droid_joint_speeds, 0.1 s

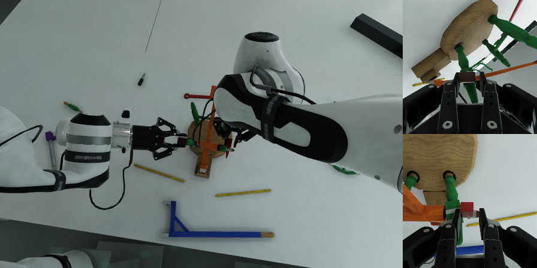R joints 33 14 0 -108 10 113 34, 441 -50 121, -25 5 -97, -7 -100 -3, 27. L joints -5 0 -16 -149 -106 125 11, 435 107 101, 25 -89 -39, 78 -5 62, 34. Camera 140 8 756, 45 5 -89, 14 -99 1

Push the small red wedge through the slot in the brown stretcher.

[0.00, 0.00, 0.00, 0.00, 0.00, 0.00, 0.00, 0.69, 0.00, 0.00, 0.00, 0.00, 0.00, 0.00, 0.00, 0.62]
